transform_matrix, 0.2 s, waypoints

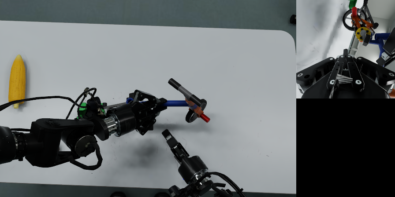R 350 -82 64, 80 52 -29, 13 31 94, 0. L 415 -64 168, 45 -79 -42, 71 3 70, 18. Camera 158 -27 1044, 30 0 -95, 1 -100 0
right matrix: -0.581 0.132 0.803 0.350 0.793 0.311 0.524 -0.082 -0.181 0.941 -0.285 0.064; gripper: 0.000
left matrix: 0.541 0.712 0.448 0.415 0.615 0.028 -0.788 -0.064 -0.573 0.702 -0.422 0.168; gripper: 0.018

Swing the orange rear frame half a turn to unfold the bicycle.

right matrix: -0.577 0.138 0.805 0.340 0.796 0.316 0.516 -0.098 -0.183 0.939 -0.292 0.064
left matrix: 0.538 0.716 0.445 0.413 0.618 0.024 -0.786 -0.064 -0.573 0.698 -0.429 0.155; gripper: 0.003
